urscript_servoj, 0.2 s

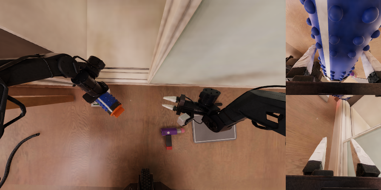R joints 11 119 -50 -74 57 -98, 308 -110 160, 19 93 -32, 78 5 63, 43. L joints -16 114 -113 51 11 -66, 332 225 141, -40 4 -92, 67 -66 -33, 76. Camera 357 7 605, -3 0 -100, -1 -100 0
servoj([0.1929, 2.0802, -0.8684, -1.2971, 1.0026, -1.7147]) # right
rq_move(145) # right
servoj([-0.2786, 1.9811, -1.9748, 0.8943, 0.2003, -1.1467]) # left
rq_move(63) # left

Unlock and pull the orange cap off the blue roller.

servoj([0.2642, 2.1247, -0.9264, -1.2879, 0.9793, -1.7307]) # right
rq_move(148) # right
servoj([-0.2624, 1.9813, -1.9953, 0.9381, 0.1459, -1.2170]) # left
rq_move(165) # left
